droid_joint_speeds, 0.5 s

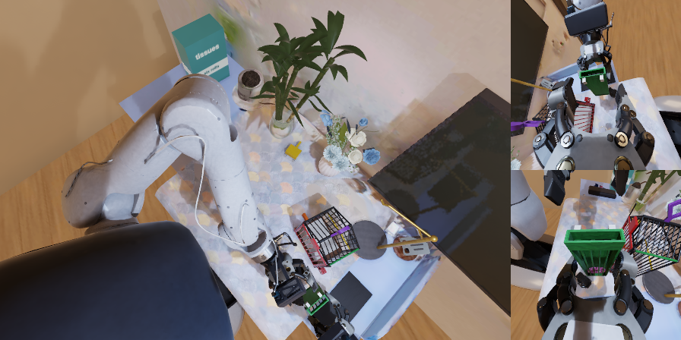R joints 15 -33 -46 -85 -69 -40 -60, 353 -164 213, -17 94 -30, 96 23 16, 68. L joints -46 -87 55 -125 -15 26 33, 316 -118 290, 31 -85 -42, -92 -16 -36, 71. Camera 230 -11 1020, 15 33 -93, 91 -41 0

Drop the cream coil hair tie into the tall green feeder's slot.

[0.00, 0.00, 0.00, 0.00, 0.00, 0.00, 0.00, 0.57, -0.11, -0.11, 0.03, -0.02, 0.04, -0.16, -0.38, 0.40]
